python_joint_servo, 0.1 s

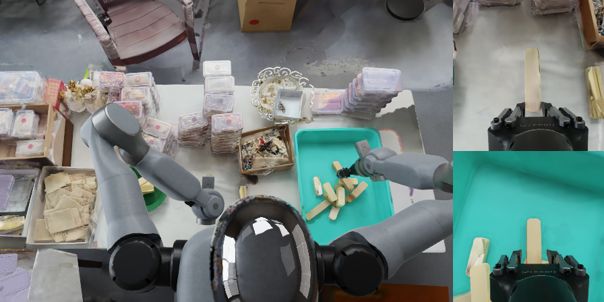R joints -143 -30 47 92 102 -19 2, 371 -445 43, 17 5 -98, 30 -95 0, 45. L joints 163 66 -68 -125 -145 -31 -57, 249 104 73, 25 3 -97, -3 -100 -4, 29. Camera -19 49 1329, 35 -1 -94, 0 -100 1
right.servo_j([-2.491, -0.525, 0.816, 1.609, 1.779, -0.340, 0.026])
right.gripper.move(0.045)
left.servo_j([2.842, 1.150, -1.193, -2.186, -2.527, -0.536, -0.986])
left.gripper.move(0.029)

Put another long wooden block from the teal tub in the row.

right.servo_j([-2.515, -0.544, 0.826, 1.590, 1.792, -0.340, 0.021])
right.gripper.move(0.000)
left.servo_j([2.864, 1.222, -1.250, -2.150, -2.604, -0.546, -0.985])
left.gripper.move(0.000)
